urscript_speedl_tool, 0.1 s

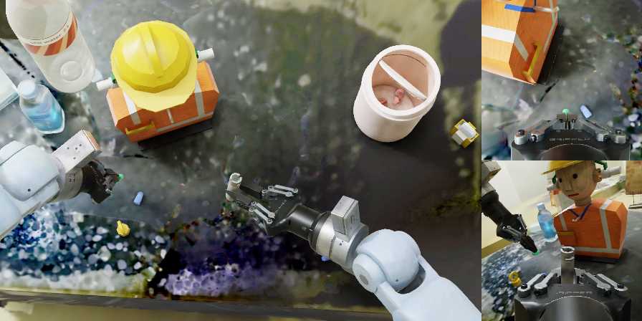R -11 1114 307, -80 34 48, 58 29 76, 20. L -227 1163 342, 28 92 27, 58 6 -81, 3. Camera 1231, 0 95 31, 100 0 0

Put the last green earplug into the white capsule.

speedl(in_tool([0.000, 0.000, 0.000, 0.00, 0.00, 0.00]), a=5) # right
rq_move(255) # right
speedl(in_tool([0.129, 0.116, -0.040, 0.22, 0.79, -0.25]), a=5) # left
rq_move(255) # left
